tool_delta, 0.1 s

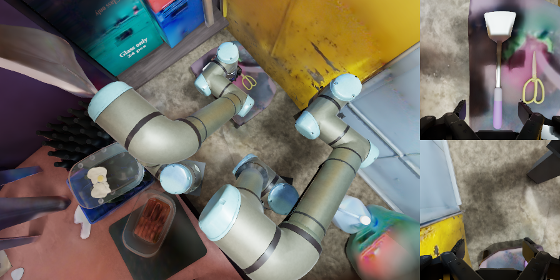R 321 930 215, 1 100 0, -88 1 -47, 85. L -3 1056 389, 0 100 0, 78 0 63, 80. Camera 1391, -8 99 11, 100 9 0

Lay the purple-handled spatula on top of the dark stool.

R500500500500500500501 L501499493500500500501
